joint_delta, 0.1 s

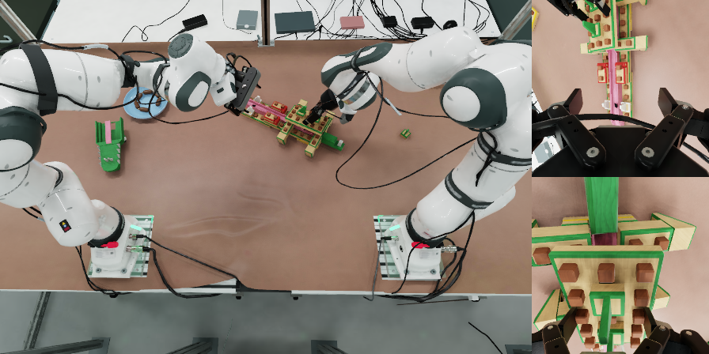R joints 23 13 10 -134 65 155 96, 445 -174 108, 3 52 -85, -85 46 25, 78. L joints -53 -2 3 -133 -13 160 84, 394 36 282, 24 -44 -87, -77 46 -44, 88. Camera -268 -27 1087, 42 2 -91, 0 -100 -2

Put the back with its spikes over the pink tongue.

R505502497502487512527460 L500500500500500500500501
